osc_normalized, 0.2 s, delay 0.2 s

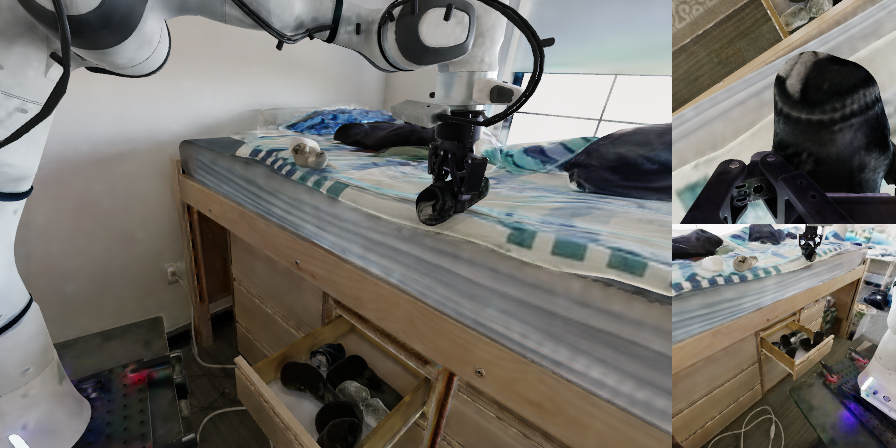R 679 -152 -13, 5 -2 -100, 32 95 -1, 65. Camera 201 -520 176, 50 77 -40, 85 -52 6

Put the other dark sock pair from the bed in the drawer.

[-0.003, -0.001, 0.007, -0.005, 0.004, 0.000, 0.80]
